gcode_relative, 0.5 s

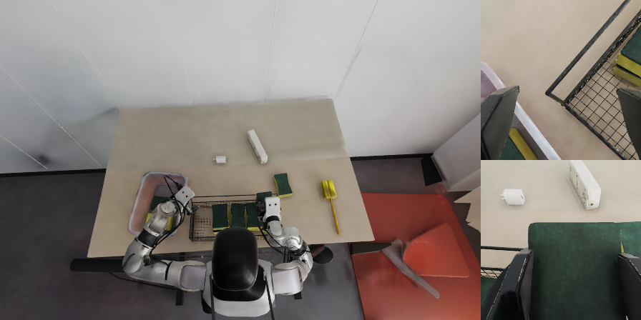R 295 -85 171, 90 21 -39, 19 -98 -8, 50. L 293 205 138, 57 -38 -73, -70 -69 -19, 70. Camera -82 -21 1110, 50 3 -86, 3 -100 -2

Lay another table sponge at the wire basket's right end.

T1 G91 G1 X1.0 Y-0.3 Z1.1 A0.1 B0.0 C-0.3 S34.4
T2 G91 G1 X-15.9 Y64.8 Z-22.5 A10.8 B8.4 C-12.7 S69.4
